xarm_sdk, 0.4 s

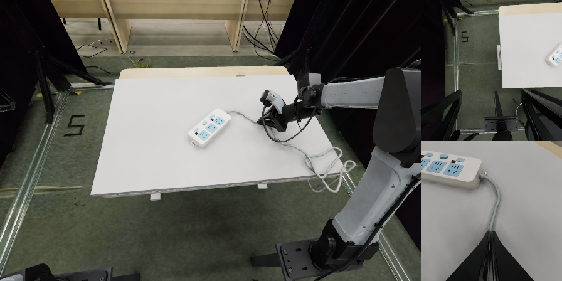R 432 -266 23, 33 59 -73, 86 -50 -1, 6. L 282 353 303, 48 0 -88, -3 -100 -2, 98. Camera 19 10 551, 54 -12 -83, -12 -99 7
right.set_servo_cartesian([432.0, -266.2, 23.0, -178.9, -43.0, 59.0])
right.set_gripper_position(50)
left.set_servo_cartesian([282.1, 352.7, 302.7, -178.9, -28.6, -2.1])
left.set_gripper_position(850)

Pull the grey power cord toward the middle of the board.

right.set_servo_cartesian([433.2, -264.1, 23.9, -179.2, -43.5, 59.6])
right.set_gripper_position(0)
left.set_servo_cartesian([282.0, 352.7, 302.7, -178.9, -28.6, -2.1])
